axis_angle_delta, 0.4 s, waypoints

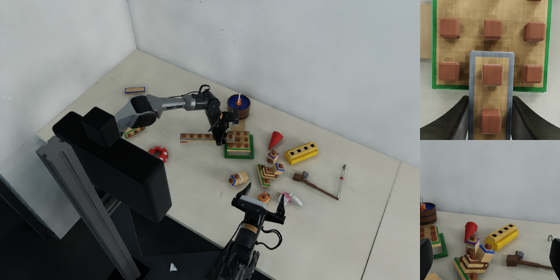R 186 -273 226, 99 12 -5, 13 -99 5, 98. L 416 12 57, 12 -21 -97, -86 -51 0, 31. Camera -346 -411 1176, 51 33 -79, 53 -85 -1

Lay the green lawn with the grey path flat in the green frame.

left position: 0.1 -0.5 -1.5; rotation: -0.33 -0.74 -0.58 0.4; gripper: 0.0
